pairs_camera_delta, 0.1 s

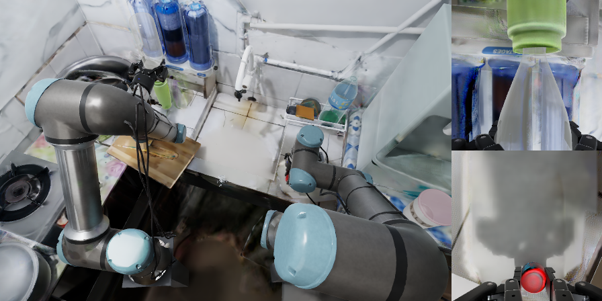R 253 111 1039, -1 50 86, 9 86 -50, 31. L -287 -362 1038, 17 -85 50, -99 -15 8, 78. Camera 986, 1 -51 -86

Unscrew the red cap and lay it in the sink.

R: position x=+0 y=+2 z=+3 rotation rx=-0.1 ry=+0.0 rz=+0.0 grip=-31 | L: position x=+0 y=+7 z=+11 rotation rx=-0.1 ry=+0.0 rz=+0.1 grip=-40
